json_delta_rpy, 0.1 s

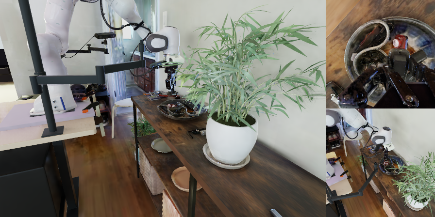R 572 -203 123, -1 -4 -100, 68 73 -4, 36. Camera 118 -1128 423, 37 86 -36, 92 -40 0

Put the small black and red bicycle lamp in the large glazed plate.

{"arm": {"position": {"x": 5.2, "y": -5.7, "z": -0.6}, "rotation": {"roll": -0.1, "pitch": 0.0, "yaw": -0.2}, "grip": 0.00}}
